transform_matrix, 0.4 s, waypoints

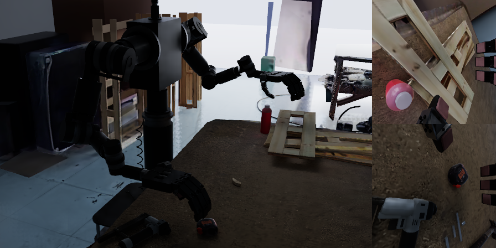R 490 -682 92, 69 66 -29, 59 -75 -30, 101, tips -31 88 165, 25 195 215, 22 221 191, 23 240 160. L 655 395 239, 1 -92 -40, -99 -8 15, 101, tips -29 -94 161, 21 -202 202, 16 -227 177, 15 -244 145. Base. Camera 1009 -1964 919, -35 87 -34, 93 37 0
right matrix: 0.418 0.593 0.688 0.490 -0.032 -0.747 0.664 -0.682 0.908 -0.299 -0.293 0.092; gripper: 0.101; thumb: -0.031 0.088 0.165; index: 0.025 0.195 0.215; middle: 0.022 0.221 0.191; ring: 0.023 0.240 0.160
left matrix: 0.171 -0.985 0.012 0.655 -0.388 -0.079 -0.918 0.395 0.905 0.153 -0.396 0.239; gripper: 0.101; thumb: -0.029 -0.094 0.161; index: 0.021 -0.202 0.202; middle: 0.016 -0.227 0.177; ring: 0.015 -0.244 0.145
base: 0.000 0.000 0.000

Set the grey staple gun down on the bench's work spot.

right matrix: 0.497 0.550 0.671 0.366 0.040 -0.787 0.616 -0.771 0.867 -0.279 -0.413 0.080
left matrix: 0.171 -0.985 0.011 0.655 -0.389 -0.077 -0.918 0.394 0.905 0.153 -0.396 0.239; thumb: -0.029 -0.095 0.161; middle: 0.015 -0.227 0.177; ring: 0.015 -0.243 0.145
base: 0.000 0.000 -0.001
